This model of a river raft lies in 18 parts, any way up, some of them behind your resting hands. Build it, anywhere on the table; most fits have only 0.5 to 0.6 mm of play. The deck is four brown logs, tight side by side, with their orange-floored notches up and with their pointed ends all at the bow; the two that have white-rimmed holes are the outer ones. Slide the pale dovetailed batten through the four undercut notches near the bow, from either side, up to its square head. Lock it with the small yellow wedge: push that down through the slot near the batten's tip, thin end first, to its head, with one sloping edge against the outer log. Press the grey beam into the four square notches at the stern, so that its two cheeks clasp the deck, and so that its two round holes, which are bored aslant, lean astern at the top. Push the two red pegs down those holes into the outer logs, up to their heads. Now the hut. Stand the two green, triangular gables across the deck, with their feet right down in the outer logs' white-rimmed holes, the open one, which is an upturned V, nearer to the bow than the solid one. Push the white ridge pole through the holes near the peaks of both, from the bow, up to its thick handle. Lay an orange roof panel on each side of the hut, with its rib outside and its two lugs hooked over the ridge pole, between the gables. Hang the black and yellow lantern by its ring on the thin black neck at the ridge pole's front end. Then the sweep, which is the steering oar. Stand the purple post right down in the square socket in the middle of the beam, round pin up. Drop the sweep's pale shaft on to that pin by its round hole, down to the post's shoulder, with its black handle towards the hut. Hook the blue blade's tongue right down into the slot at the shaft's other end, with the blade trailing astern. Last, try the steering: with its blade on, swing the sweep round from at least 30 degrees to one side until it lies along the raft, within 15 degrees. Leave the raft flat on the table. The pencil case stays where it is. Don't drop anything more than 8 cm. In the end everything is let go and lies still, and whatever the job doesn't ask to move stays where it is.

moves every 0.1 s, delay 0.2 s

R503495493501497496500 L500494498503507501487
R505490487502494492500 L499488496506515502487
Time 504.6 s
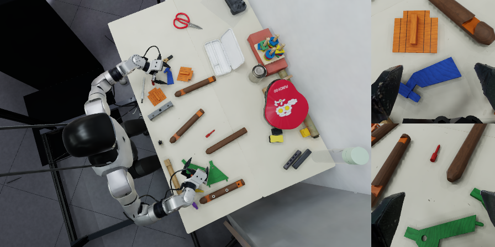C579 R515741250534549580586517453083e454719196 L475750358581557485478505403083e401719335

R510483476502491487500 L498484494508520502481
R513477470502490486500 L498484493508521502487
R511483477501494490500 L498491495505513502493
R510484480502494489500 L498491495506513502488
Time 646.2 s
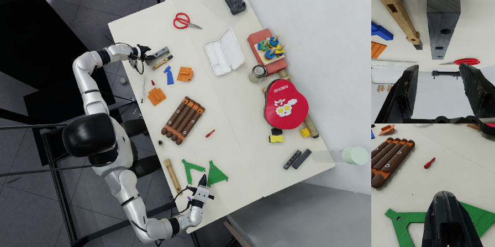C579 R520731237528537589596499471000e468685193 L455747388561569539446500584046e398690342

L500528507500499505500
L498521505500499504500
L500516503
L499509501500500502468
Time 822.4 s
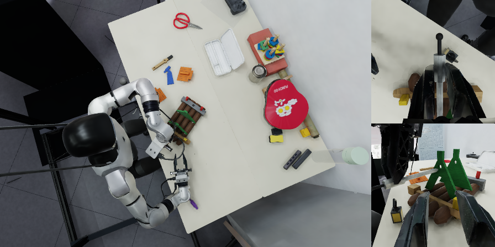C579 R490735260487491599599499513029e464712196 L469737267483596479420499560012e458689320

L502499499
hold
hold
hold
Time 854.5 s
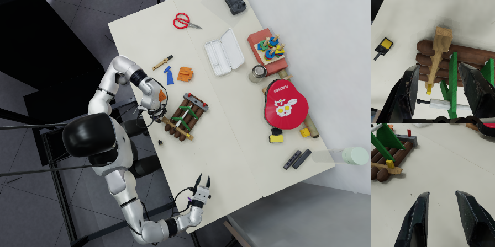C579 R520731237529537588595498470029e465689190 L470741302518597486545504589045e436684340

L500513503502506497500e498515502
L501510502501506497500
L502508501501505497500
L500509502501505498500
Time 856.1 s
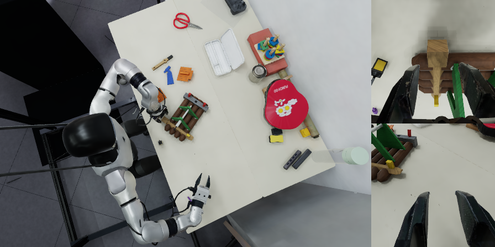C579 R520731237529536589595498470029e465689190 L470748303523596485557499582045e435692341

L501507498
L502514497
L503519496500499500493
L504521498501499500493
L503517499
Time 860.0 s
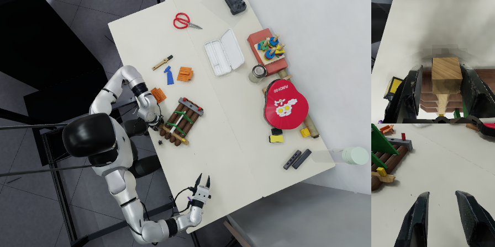C579 R520731237529536589595498470029e465689190 L464758294522597486558499582038e437699339

L497475501
L496474501
L497483500
L498492500
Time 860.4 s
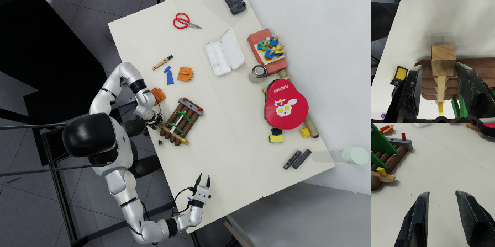C579 R520731237529536589595498470029e465689190 L463750295522596486558499582038e437695340

L500498499
L502498500
L502498500
L502499500
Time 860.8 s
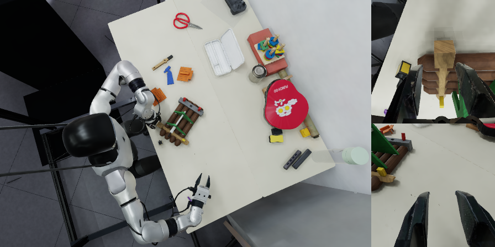C579 R520731237529536589595498470029e465689190 L463749295521597485558500582038e436693340

L502499501
hold
hold
hold
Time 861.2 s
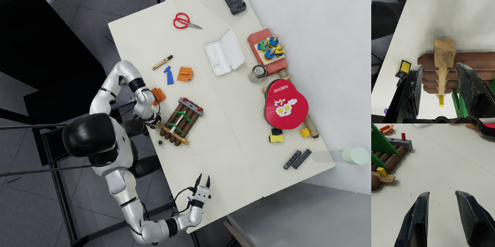C579 R520731237529536589595498470029e465689190 L463748295522596485558499582038e436693340

hold
L500500502499492500495
L500499504499484501495
L498499505498477502500
L495500505497477503500
L495500506497477504500
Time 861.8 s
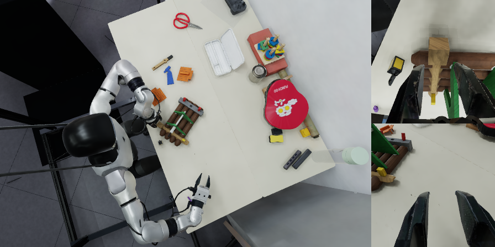C579 R520731237529536589595498470029e465689190 L464747297525596489545499590034e434693341

L496499507497477503500
L496499507497477503500
L495499509497476503500
L496498509497477503500
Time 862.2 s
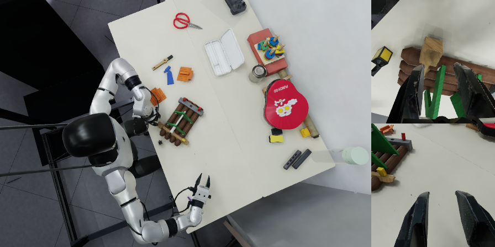C579 R520731237529536589595498470029e465689190 L463747300525597493518502598034e430693342

L496497509497477503500
L496496510497477502500
L496496511497477502500
L497496512497477502500
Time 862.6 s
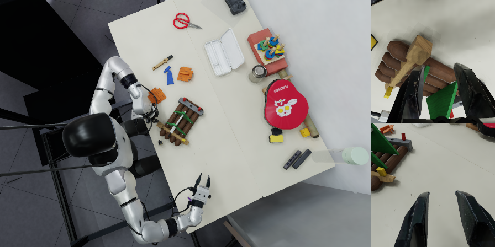C579 R520731237529536589595498470029e465689190 L462746303524597498489505599034e426692344

L497497511496477502500
L496497512497476502500
L496497513497476502500
L496497513497477502500
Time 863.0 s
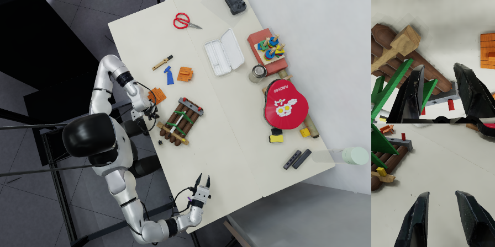C579 R520731237529536589595498470029e465689190 L461745308523597502462507592034e422690344

L496497514497477502500
L496497514497477503500
L497497514497476503500
L496498514497476503500
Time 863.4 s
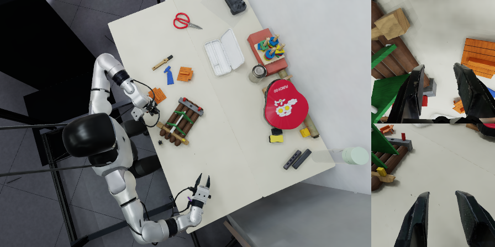C579 R520731237529536589595498470029e465689190 L460743313520598505438508578034e418689345

L496498515498476502500
L496498515498476502500
L496498514497476502500
L496498514497476502500
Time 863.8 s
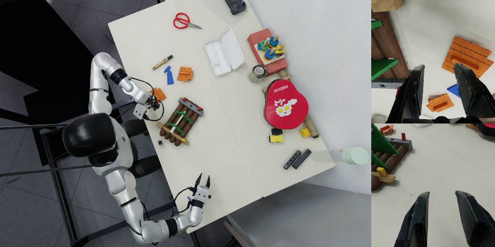C579 R520731237529536589595498470029e465689190 L460742318516598508418508557034e416687345

L496499515498476502500
L497499515498476502500
L497500516498476502500
L497500516498475502500
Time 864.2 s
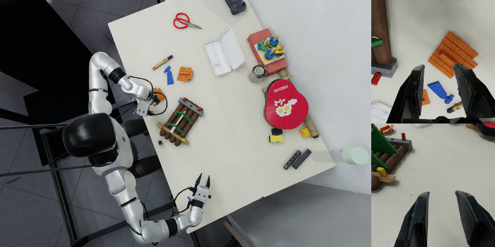C579 R520731237529537589595498470029e465689190 L459741322512599509406508533034e414687345

L497500515498475502500
L497500514498475502500
L497501513497476502500
L498501513497476502500
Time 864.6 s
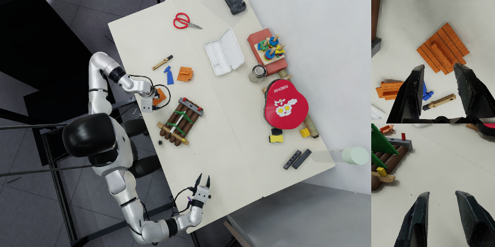C579 R520731237529537589595498470029e465689190 L458741327507599509400506505034e414687345

L498502512498476502500
L498502511498476502500
L498502511498476501500
L499503510498475501500
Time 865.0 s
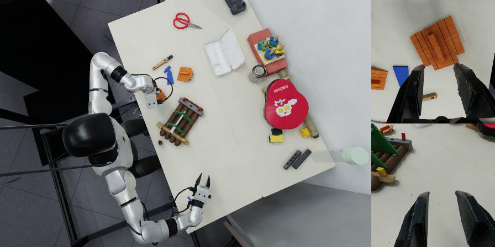C579 R520731237529537589595498470029e465689190 L458742330502600508403503477034e416688345

L499504509498475501500
L499506507499479501500
L499506506499483501500
L500507504499486501500e506501500
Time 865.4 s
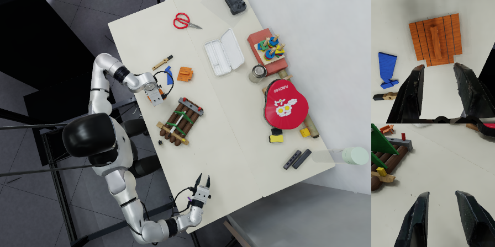C579 R520731237529537589595498470029e465689190 L457743333498600505413501451034e418689345

L500504504500491500500e504498500
L498503502500495501500
L497503501
L499501502
